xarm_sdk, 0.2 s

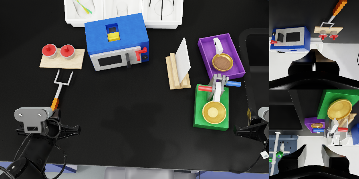R 230 -286 193, 83 2 -56, -3 100 0, 33. L 214 270 189, 82 2 -57, -3 100 -1, 0. Camera 0 3 845, 41 7 -91, 5 -100 -5
right.set_servo_cartesian([230.2, -285.9, 193.0, 179.8, 56.0, -178.7])
right.set_gripper_position(327)
left.set_servo_cartesian([213.9, 270.1, 189.1, -179.5, 55.4, -177.8])
left.set_gripper_position(0)

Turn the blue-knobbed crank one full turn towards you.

right.set_servo_cartesian([230.1, -285.9, 193.0, 180.0, 56.0, -178.4])
right.set_gripper_position(334)
left.set_servo_cartesian([214.0, 270.2, 189.0, -179.5, 55.4, -177.8])
left.set_gripper_position(347)
